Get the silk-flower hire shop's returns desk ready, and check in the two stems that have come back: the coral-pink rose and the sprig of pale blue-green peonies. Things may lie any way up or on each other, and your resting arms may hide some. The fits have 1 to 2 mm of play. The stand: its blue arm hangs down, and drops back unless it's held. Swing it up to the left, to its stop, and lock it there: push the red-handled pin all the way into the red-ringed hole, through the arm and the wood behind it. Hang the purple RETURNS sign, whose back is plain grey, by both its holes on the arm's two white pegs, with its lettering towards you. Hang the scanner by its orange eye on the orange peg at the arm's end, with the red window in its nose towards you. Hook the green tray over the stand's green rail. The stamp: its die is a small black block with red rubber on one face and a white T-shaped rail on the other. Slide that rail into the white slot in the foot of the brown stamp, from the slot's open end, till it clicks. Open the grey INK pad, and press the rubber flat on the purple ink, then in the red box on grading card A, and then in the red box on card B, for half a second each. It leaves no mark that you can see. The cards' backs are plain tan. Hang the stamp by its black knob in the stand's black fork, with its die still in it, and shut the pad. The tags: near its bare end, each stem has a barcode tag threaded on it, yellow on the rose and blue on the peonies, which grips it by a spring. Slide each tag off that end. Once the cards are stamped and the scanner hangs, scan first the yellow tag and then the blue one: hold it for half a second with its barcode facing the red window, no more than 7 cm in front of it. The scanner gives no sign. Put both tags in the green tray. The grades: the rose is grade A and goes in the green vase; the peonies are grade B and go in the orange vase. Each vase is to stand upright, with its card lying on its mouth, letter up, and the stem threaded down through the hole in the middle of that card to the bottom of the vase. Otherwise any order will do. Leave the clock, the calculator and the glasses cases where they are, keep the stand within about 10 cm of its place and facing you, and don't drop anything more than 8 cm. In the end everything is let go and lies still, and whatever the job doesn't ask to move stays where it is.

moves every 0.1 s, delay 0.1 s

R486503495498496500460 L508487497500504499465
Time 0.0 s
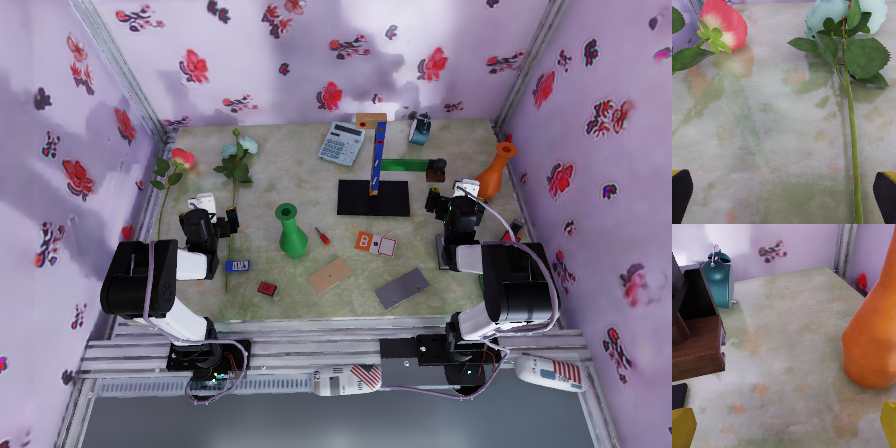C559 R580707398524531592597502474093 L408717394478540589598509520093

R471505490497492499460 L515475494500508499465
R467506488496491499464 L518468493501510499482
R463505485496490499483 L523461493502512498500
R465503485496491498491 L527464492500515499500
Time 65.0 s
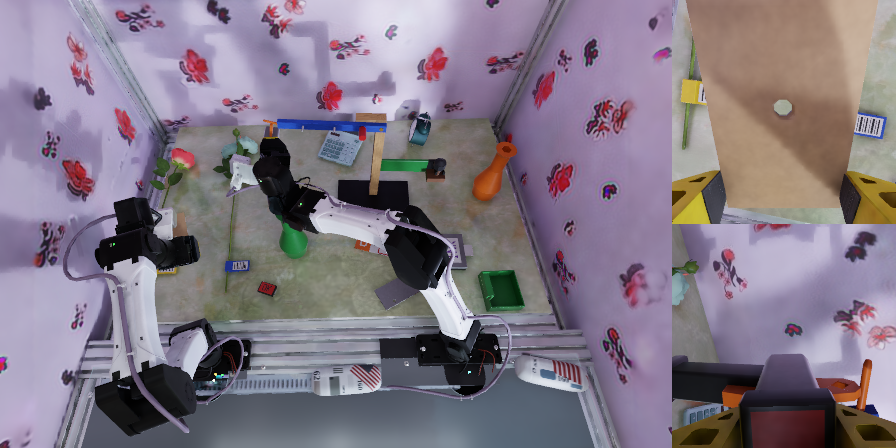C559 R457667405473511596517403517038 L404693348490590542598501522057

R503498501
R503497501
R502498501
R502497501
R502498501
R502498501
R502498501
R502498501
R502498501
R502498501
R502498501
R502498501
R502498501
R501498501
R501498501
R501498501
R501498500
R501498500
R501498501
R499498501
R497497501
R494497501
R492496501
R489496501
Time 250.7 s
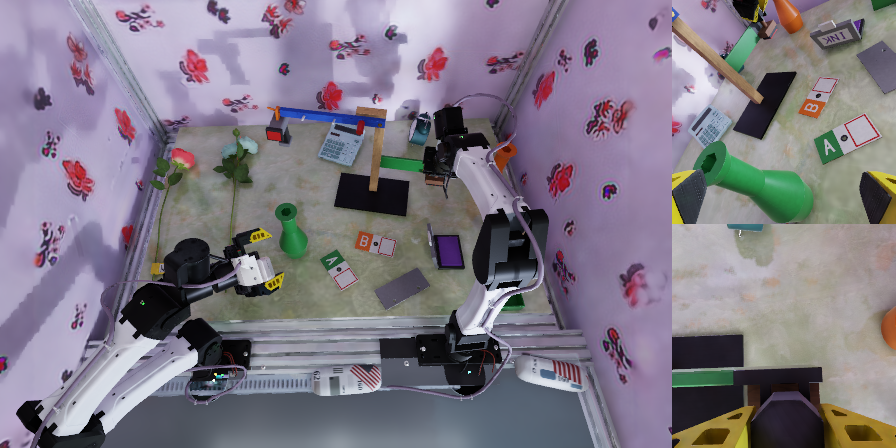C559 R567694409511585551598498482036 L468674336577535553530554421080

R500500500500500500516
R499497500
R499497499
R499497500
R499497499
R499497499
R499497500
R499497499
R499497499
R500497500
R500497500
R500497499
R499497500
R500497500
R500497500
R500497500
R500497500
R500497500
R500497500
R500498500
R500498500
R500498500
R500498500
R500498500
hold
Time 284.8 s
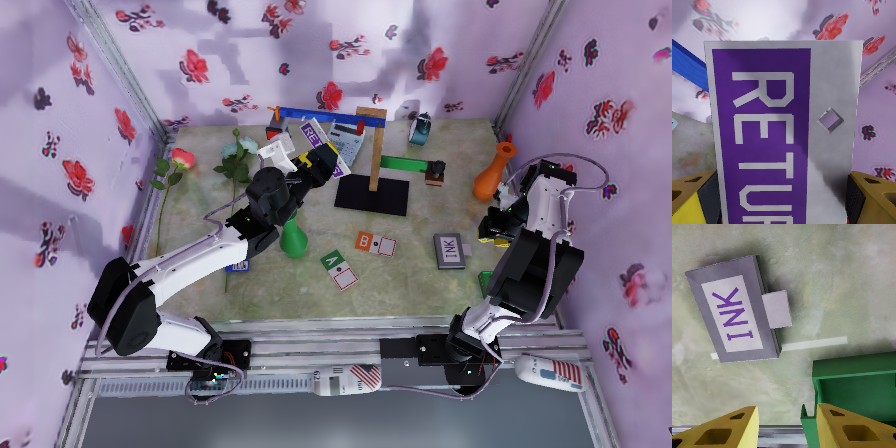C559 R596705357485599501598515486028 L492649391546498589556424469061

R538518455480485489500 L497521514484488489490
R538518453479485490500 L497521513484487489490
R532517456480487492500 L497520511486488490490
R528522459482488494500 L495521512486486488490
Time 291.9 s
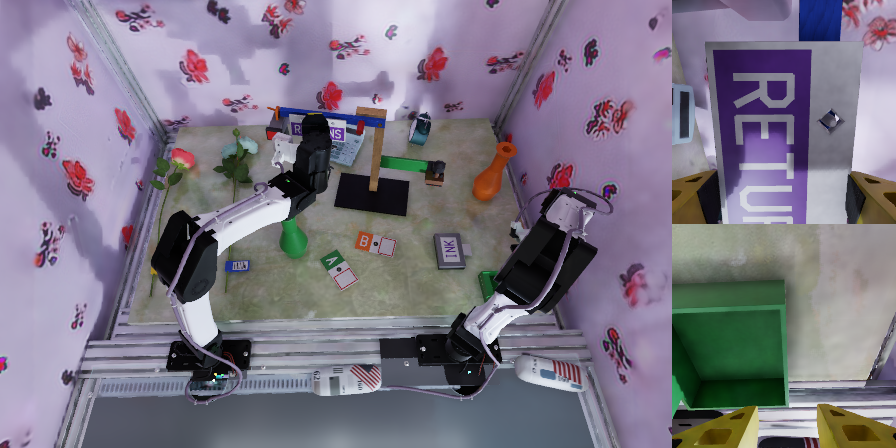C559 R615717338503597475600499505028 L485664418496517599504402517061

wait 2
L501500502
L501501503
L501501504
L501502504
L500501505500499500490
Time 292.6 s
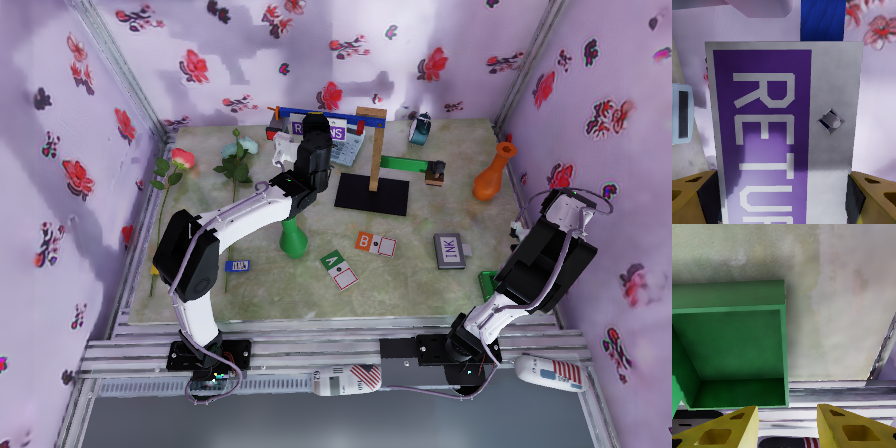C559 R615717338503597475600499505028 L485664419497517599504401517061

L500501505
L500501505
L501501504
L500501502
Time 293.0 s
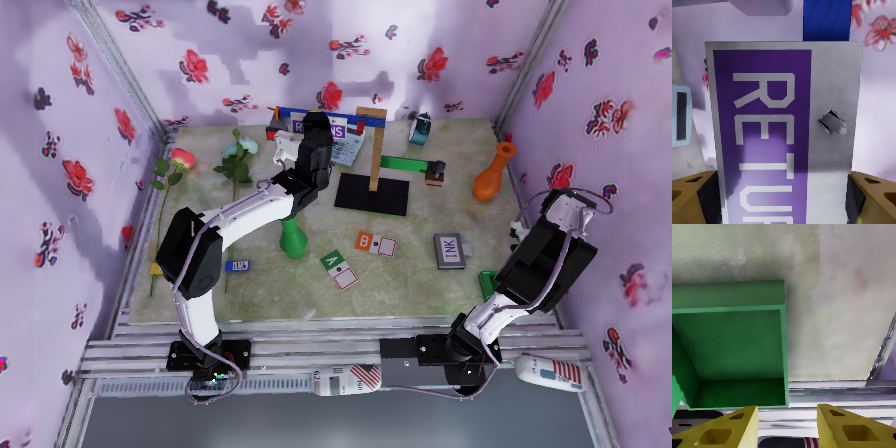C559 R615717338503597475600499505028 L486664421496516599503401517061

hold
hold
hold
R500503500 L500500500500500500522
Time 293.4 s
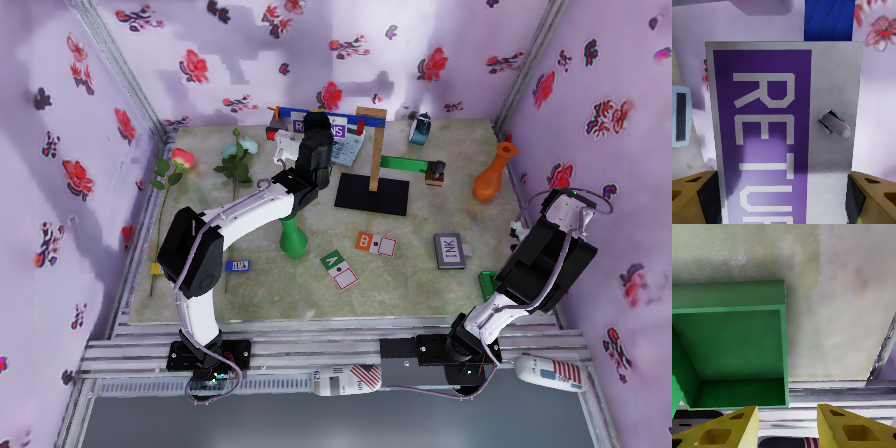C559 R615717338503597475600499505028 L486665421496517599503401517061

R500506499 L500500500500500500522
R500514498 L500500500500500500515
R501520499
R504526500
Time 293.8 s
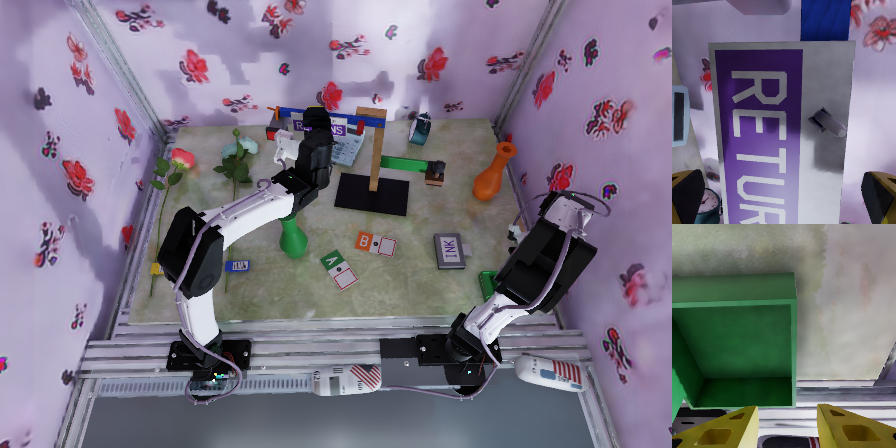C559 R613720335500596472600501505028 L486664421496516599503401516081

R508528502503500497500
R510527504504500497500 L500500489
R511525505504499497500 L500498478
R511518507505499497500 L500496470
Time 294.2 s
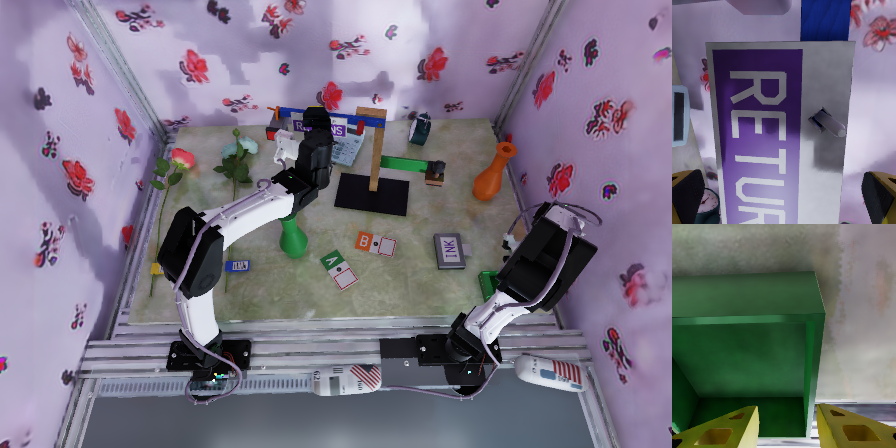C559 R612727333499596471600502503028 L486665421496516599503401516081

R510513507504498497500 L498494464
R510509507504498497500 L496487465
R509507506503498497500 L492487472
R508506505503498498500 L490491477500497499500
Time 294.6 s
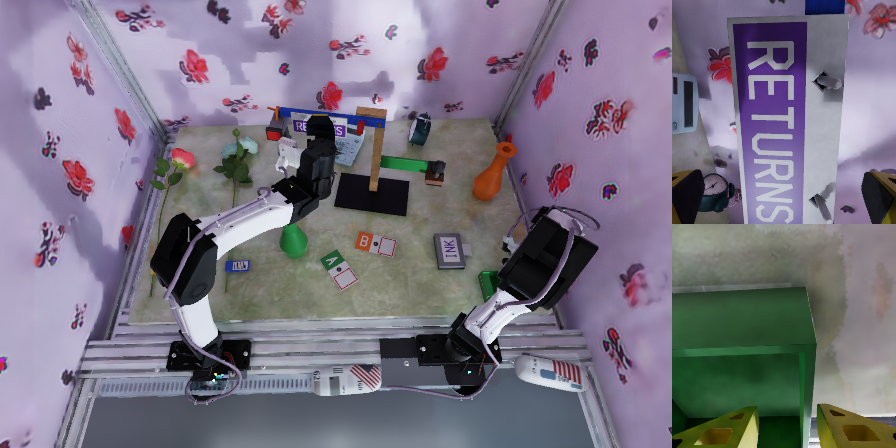C559 R613729334500596473600500503028 L488663413499516599504401516081

R507505505503498498500 L490497479499497500500
R507505505502498498500 L491499479
R507504505502498499500 L492499479
R506504504502498499500 L492498479
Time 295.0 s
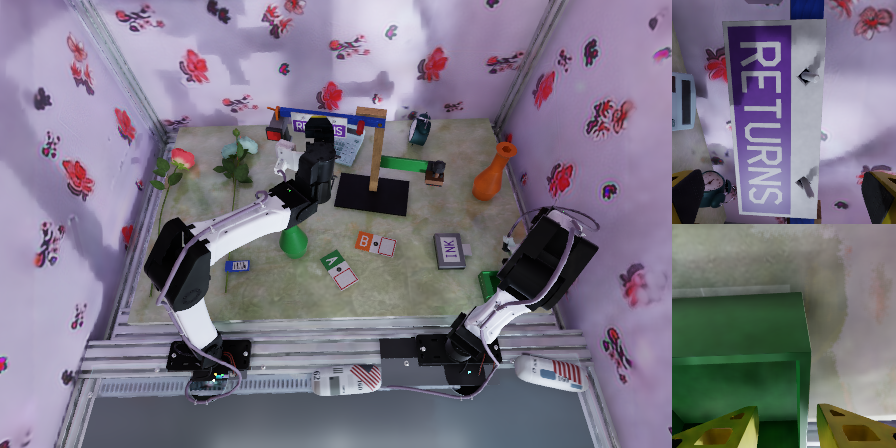C559 R614730334501597474600500503028 L488662410499515599504401515081

R505502503 L491498479499497500500
R503501503 L491499481498497500500
L490501484498497500500
L490502487498497501500
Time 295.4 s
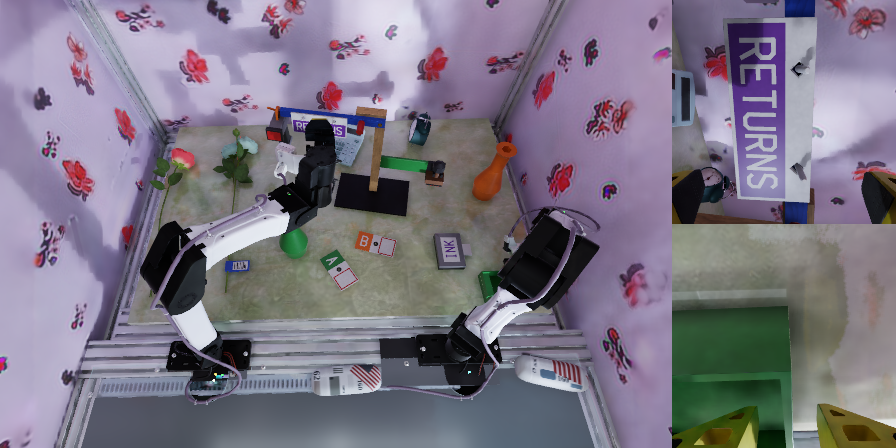C559 R615731335502597475600499505028 L488660407498514599503401514081

L490503488498498501500
L491503488498498501500
L491502488498498501500
L493500491
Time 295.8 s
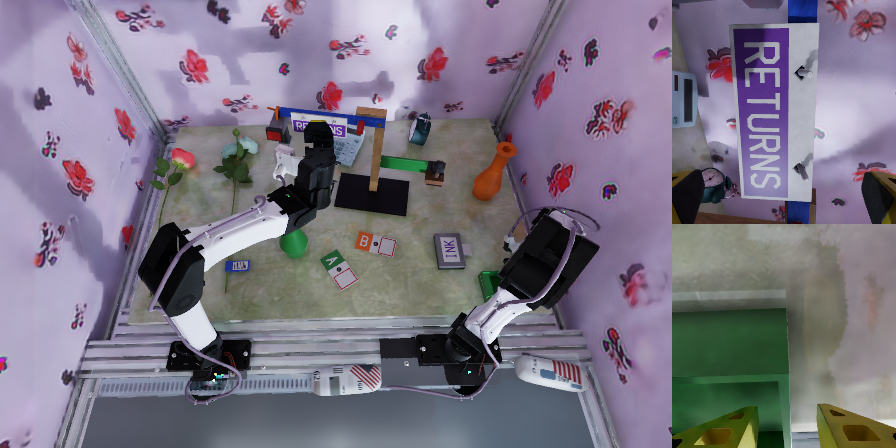C559 R615731335502597475600499505028 L487661406498515599503401515081

L496501495
L498504498
L499506499
L500504500
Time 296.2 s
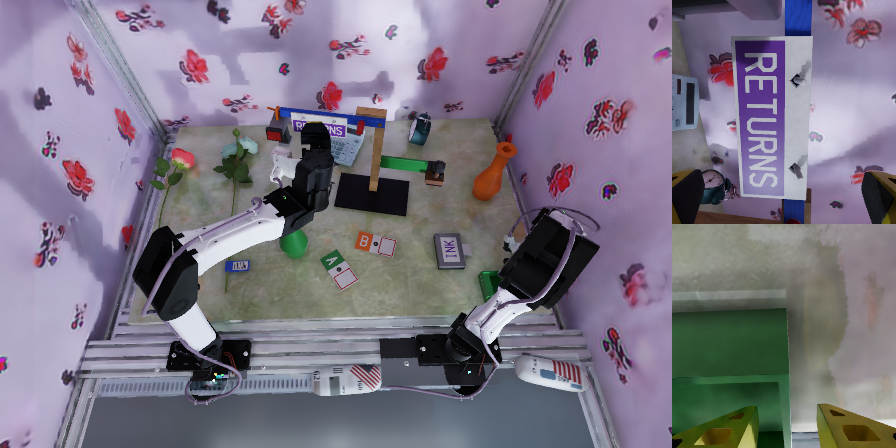C559 R615731335502597475600499505028 L486661404496516599503401516081

hold
hold
hold
R499499500500500500473
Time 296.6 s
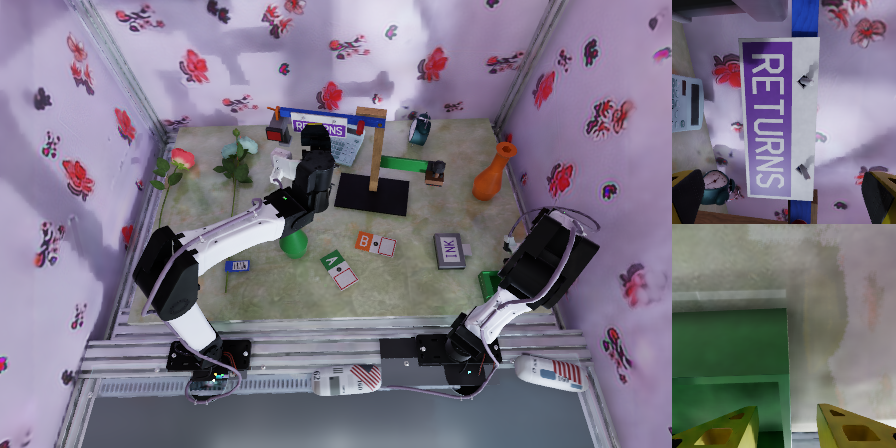C559 R615731335502597475600499505028 L485661404496516599504401516081

R499499500500500500473
R500499500500500500490
hold
hold
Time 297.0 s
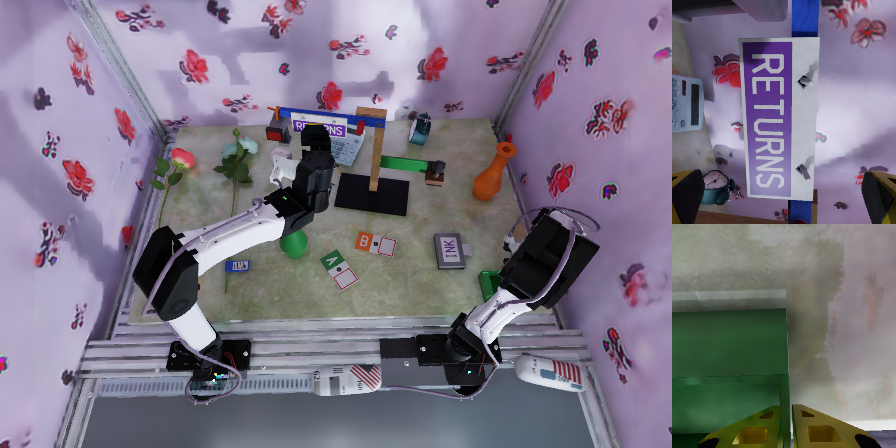C559 R615731335502597475600499505003 L485661404496516599504401516081

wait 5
R500495500 L499496495
R500491500 L498493490
R499476500 L490489484499500503460
R498461501500501500498 L482486480498500505460
R499463502 L482491484498499506468
R494460506502506497498 L474498492496498513488
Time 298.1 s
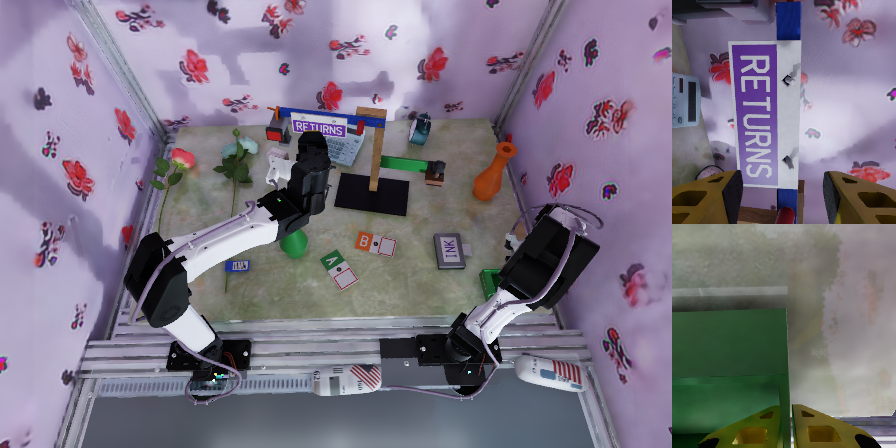C559 R616725336502597475600499505003 L483655399497515599503401515037

R487461507503511497498 L467507500493498520494
R479466515504517495498 L457514504490499527500
R475472520507523494498 L451513507489500529500
R479481515506519495498 L466511504491502523500
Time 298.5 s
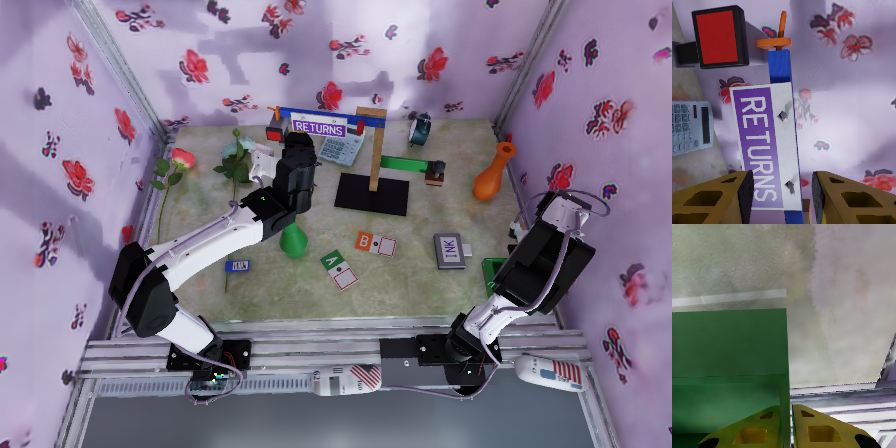C559 R612718340504597477600495495003 L471655400491520598519404521031

R478484515506522496498 L470513502490504523500
R477483518508525495498 L468517501488505525500
R481483517508521495498 L475516500489504521500
R479482518509523495498 L468514499489503521500
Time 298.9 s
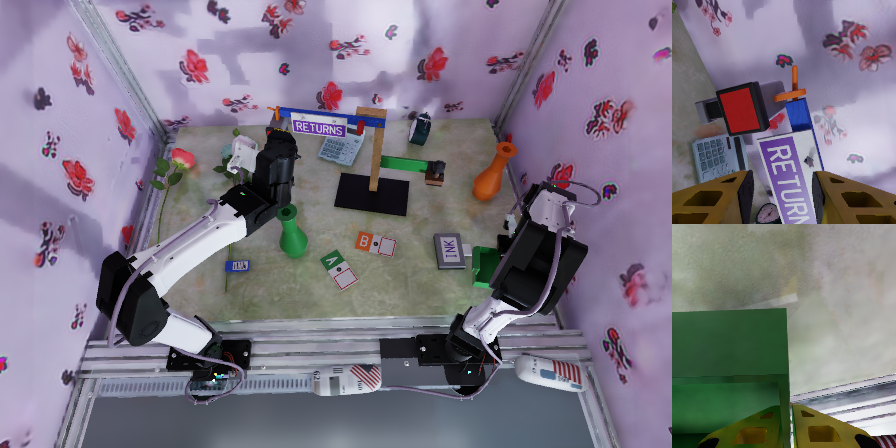C559 R605716344503598479597492478003 L460656401487525596537411528031

R477482519509526496498 L466514497488505523500
R480484516508521497498 L472513497490505519500
R477483517509523497498 L467513495488505520500
R475482517509526497498 L467516493487506522500
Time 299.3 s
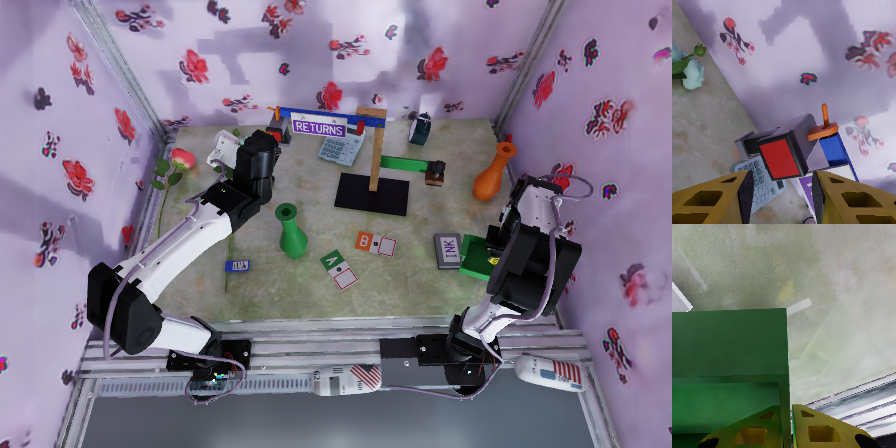C559 R599715348502598482591491460003 L451657401483530594551421535031

R478482515508522498498 L474516494488505519500
R475481515509524499498 L470519496486505520500
R472481515509527499498 L469521499484506521500
R465480516509530499498 L464527504481507523500
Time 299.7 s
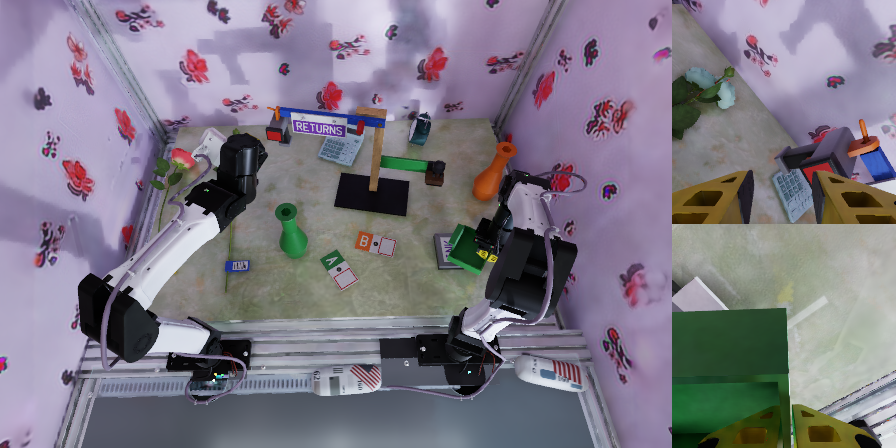C559 R591713352501599486581491442003 L441661400480538590564436542031

R462479516509532500498 L462527507481507523500
R462479513509534502498 L466528509480508522500
R462479511508534503498 L468529511479509521500
R473481508507527502498 L480523511483508516500
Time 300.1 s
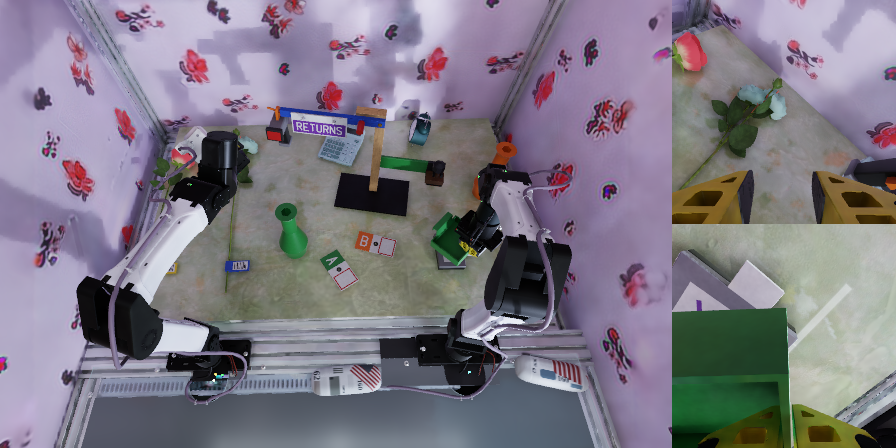C559 R580710355498600491564494423003 L427668402473549583576458550031

R473481507506526503498 L479523509483509515500
R471481506506527503498 L475523508482509514500
R474481506506523503498 L478519508485508512500
R472480504505524504498 L473522507483508512500
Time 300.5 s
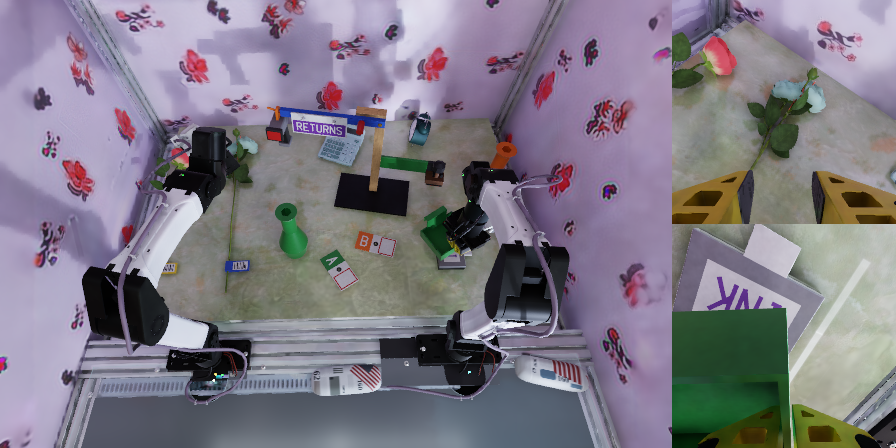C559 R571709356494600493546496412003 L418674404469558576582476551031

R471480503504525505498 L473524505482509511500
R473481502504522504498 L477521505483509509500
R472480501504523505498 L471523503482509509500
R471479501503524505498 L471525501481510509500
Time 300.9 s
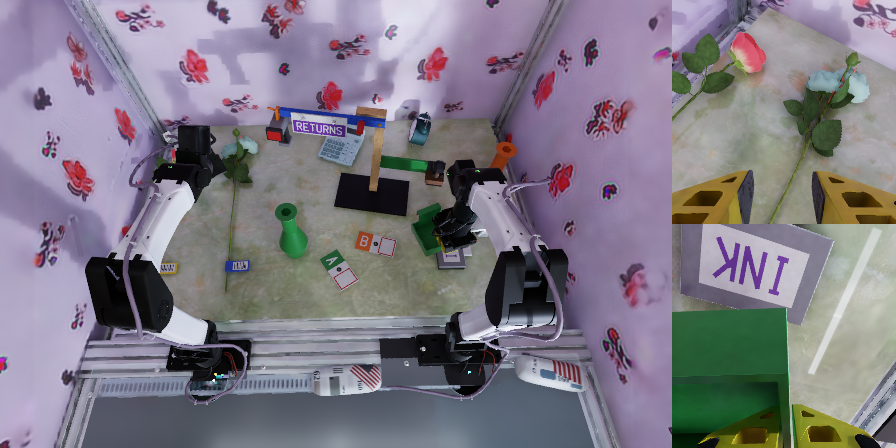C559 R564707356491599493529496404003 L410680405468566568587492549031

R473480501503522505498 L472524501483510507500
R473480505503521505498 L471526498482510506500
R473481510503520506498 L470526496481512505500
R474481512503518506498 L471524496482511504500
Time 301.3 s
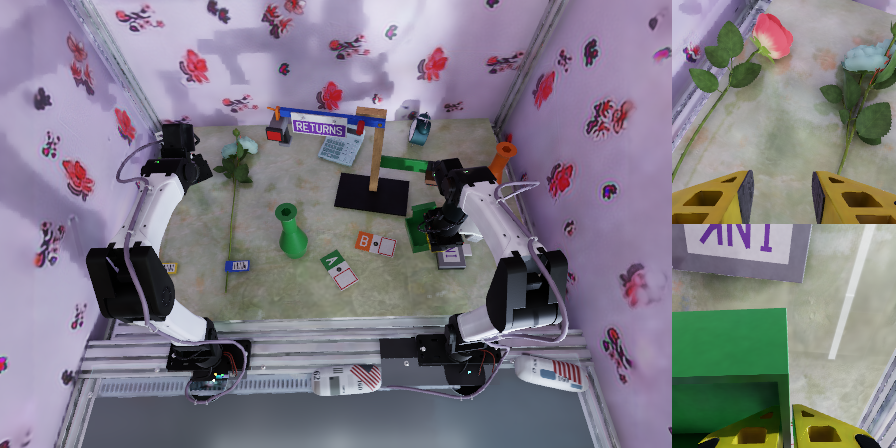C559 R556704356487599495512496401003 L399686403467574558590505544031

R474484520503516506498 L470525494481512503500
R475487527502514505498 L470527491481513502500
R475490531501512505498 L470527490481513501500
R474490534502511505498 L470528486481514499500
